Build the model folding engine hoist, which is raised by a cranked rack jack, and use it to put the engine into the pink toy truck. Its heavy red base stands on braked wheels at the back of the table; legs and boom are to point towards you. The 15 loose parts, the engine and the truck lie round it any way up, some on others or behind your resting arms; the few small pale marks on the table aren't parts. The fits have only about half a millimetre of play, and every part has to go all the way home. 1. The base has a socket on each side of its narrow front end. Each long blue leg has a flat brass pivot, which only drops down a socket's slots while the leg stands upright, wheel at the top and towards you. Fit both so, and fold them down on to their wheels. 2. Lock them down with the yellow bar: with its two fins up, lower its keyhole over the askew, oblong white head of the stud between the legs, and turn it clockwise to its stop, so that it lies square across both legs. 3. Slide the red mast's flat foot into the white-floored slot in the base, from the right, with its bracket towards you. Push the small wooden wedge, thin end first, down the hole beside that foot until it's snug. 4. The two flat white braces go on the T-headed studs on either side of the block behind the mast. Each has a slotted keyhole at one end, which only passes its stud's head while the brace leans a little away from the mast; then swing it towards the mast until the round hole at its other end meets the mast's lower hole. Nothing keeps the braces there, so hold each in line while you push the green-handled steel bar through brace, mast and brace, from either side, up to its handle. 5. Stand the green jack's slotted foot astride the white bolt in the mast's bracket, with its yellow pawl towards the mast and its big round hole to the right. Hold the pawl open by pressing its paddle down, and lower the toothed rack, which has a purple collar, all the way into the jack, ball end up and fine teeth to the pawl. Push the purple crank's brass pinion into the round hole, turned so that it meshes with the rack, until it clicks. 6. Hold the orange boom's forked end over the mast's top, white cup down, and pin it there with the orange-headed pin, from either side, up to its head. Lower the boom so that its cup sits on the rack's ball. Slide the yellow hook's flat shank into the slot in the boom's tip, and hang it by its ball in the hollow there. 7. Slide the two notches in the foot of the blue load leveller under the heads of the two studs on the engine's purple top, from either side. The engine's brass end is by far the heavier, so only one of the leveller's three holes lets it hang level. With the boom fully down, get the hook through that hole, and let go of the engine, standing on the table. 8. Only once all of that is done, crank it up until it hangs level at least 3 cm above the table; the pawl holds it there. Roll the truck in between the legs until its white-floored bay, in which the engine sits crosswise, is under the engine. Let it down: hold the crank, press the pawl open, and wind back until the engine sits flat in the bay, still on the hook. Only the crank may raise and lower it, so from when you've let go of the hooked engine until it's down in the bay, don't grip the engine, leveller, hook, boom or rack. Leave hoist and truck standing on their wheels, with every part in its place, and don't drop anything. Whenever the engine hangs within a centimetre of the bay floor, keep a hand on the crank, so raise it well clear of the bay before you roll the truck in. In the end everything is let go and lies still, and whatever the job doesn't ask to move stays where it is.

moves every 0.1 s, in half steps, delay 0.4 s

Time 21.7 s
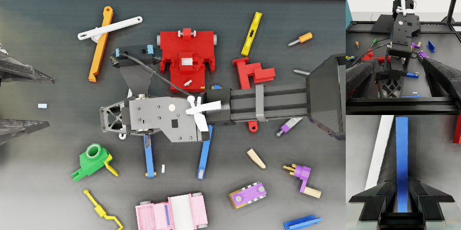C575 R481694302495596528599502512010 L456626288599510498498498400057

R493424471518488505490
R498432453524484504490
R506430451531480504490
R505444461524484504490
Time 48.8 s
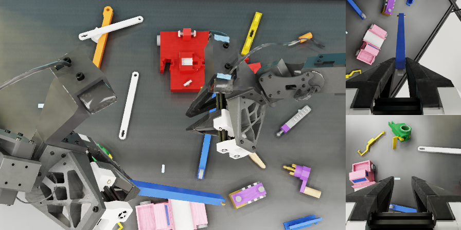C575 R501654289425565489501518598023 L485620259563577496555452432012

R510532577519524507500 L524514558501482516490
R514534577518522510500 L524518566500480519490
R517532566519518507500 L524518570500480522490
R515526552514510510500 L516512554500486514490
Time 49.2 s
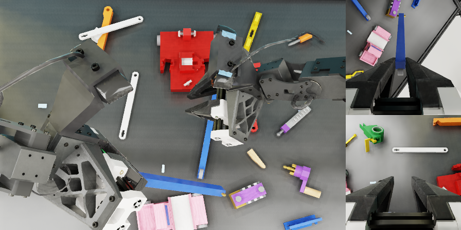C575 R502659299423563506513507599023 L488620262559581499560455434012

R515526552514508510500 L514510551499486513490
R519532547513502513500 L514514562498484516490
R525538546512502514500 L518520579497480521490
R525536534509500513500 L516520583497478521490
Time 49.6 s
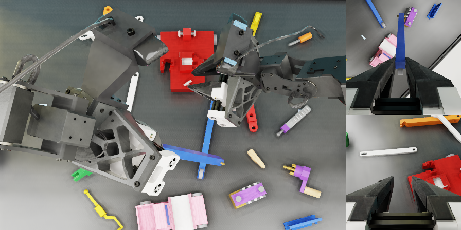C575 R504663311422558522528500596023 L492623273550586505571462441012

R520530520505496511500 L510518582497478521490
R519528511499496510500 L506520582495480522490
R520526506498496508500 L505518580494480520490
R513518498499496506500 L501518583491480520490
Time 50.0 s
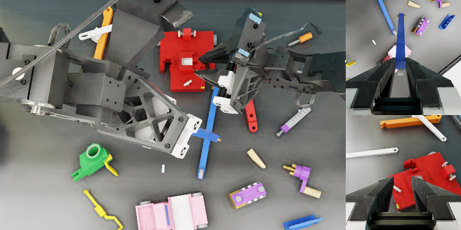C575 R507669320419551529532498595023 L495625282541591508580468448012

R508510497 L498516585491480520490
R502504496 L495518580490482521490
R503504498 L490518583490480521490
R502504496 L485518584487480520490
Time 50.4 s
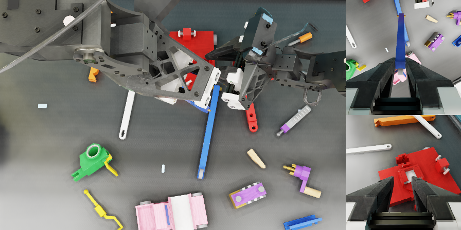C575 R510673322416546528532499595023 L497629295529595510588478459012

R503504498 L485518584489482519490
R504504499 L482516579489484517490
L482514567490486514490
L482510553490488511490
